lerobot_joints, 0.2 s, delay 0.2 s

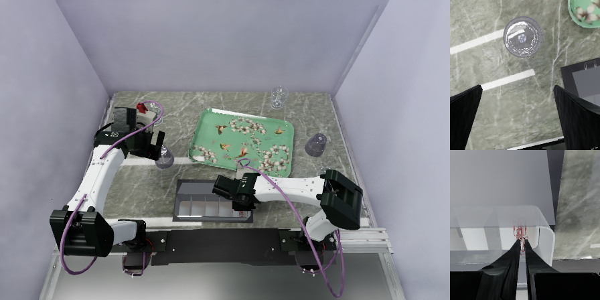R joints 68 89 55 -50 19 69, 119 -70 46, 34 -3 -94, -2 -100 2, 5. L joints -4 71 63 -48 8 12, 290 276 168, 54 -16 -83, -29 -96 -1, 86. Camera -178 6 948, 52 -1 -86, -1 -100 1
{"right_j1.pos": 68.1, "right_j2.pos": 88.7, "right_j3.pos": 55.1, "right_j4.pos": -50.2, "right_j5.pos": 19.2, "right_j6.pos": 68.9, "right_grip.pos": 6, "left_j1.pos": -3.7, "left_j2.pos": 70.8, "left_j3.pos": 62.8, "left_j4.pos": -48.1, "left_j5.pos": 7.9, "left_j6.pos": 11.8, "left_grip.pos": 100}

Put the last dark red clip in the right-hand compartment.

{"right_j1.pos": 68.6, "right_j2.pos": 88.5, "right_j3.pos": 55.8, "right_j4.pos": -49.8, "right_j5.pos": 22.5, "right_j6.pos": 69.6, "right_grip.pos": 1, "left_j1.pos": -3.7, "left_j2.pos": 70.8, "left_j3.pos": 62.8, "left_j4.pos": -48.1, "left_j5.pos": 7.9, "left_j6.pos": 11.8, "left_grip.pos": 100}
